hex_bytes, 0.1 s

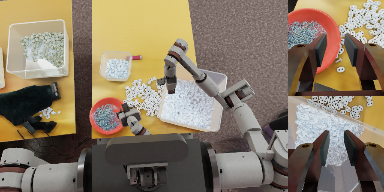R 110 1106 384, 8 100 4, -13 -3 99, 24. L -106 1189 303, -22 86 45, 92 4 38, 30. Camera 1302, -1 95 30, 100 1 0

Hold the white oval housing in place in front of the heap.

8317FF80A7FC7F47C9B4A7C27FD80A80C80E7F8A13
